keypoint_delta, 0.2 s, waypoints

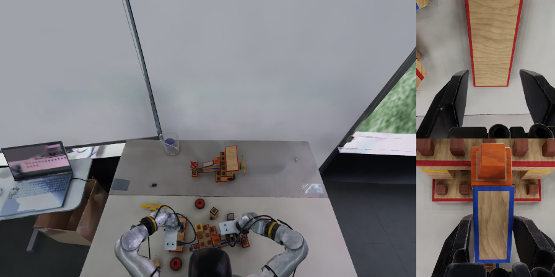R 66 1004 298, -50 86 -10, -23 -2 97, 31. L -159 998 323, 1 99 13, -100 0 5, 45. Camera 1086, -1 76 65, 100 2 0

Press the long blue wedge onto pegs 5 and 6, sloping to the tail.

R501501499493500529507501469 L500500500496500500505500499
